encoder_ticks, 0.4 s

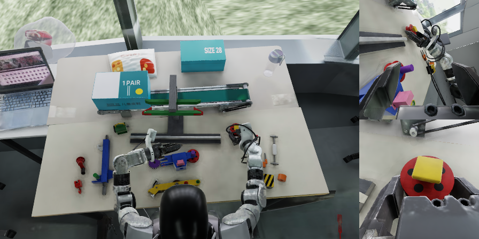R joints -42 -35 2 41 23 20 25, 427 -236 14, 82 23 -52, 26 -97 -2, 54. L joints -43 32 5 12 -96 76 1, 321 23 134, 32 -92 -22, -36 -33 87, 67. Camera -30 8 1063, 45 0 -90, -3 -100 -2
1567,1654,2071,2513,2314,2273,2334,54,1554,2408,2108,2186,954,2915,2059,67

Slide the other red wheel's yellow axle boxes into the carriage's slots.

1567,1648,2066,2485,2318,2295,2330,13,1554,2408,2108,2186,954,2915,2059,67
